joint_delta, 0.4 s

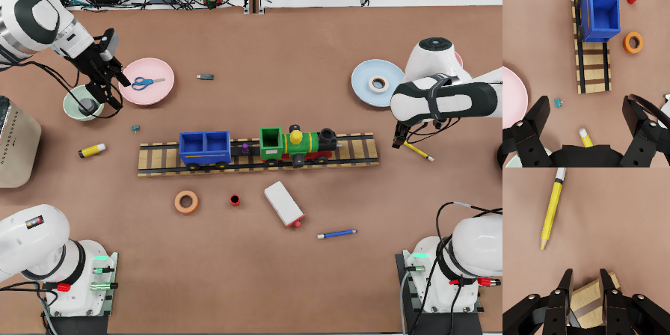R joints -4 0 19 -148 -2 134 128, 359 -437 84, -24 -10 -97, -91 37 18, 32. L joints 29 -6 -36 -130 -29 109 95, 428 372 244, -25 -37 -89, -97 3 26, 87. Camera -94 16 1035, 36 1 -93, -1 -100 -1

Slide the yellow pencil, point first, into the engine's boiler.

R412444430364394654592501 L500500500500500500500499
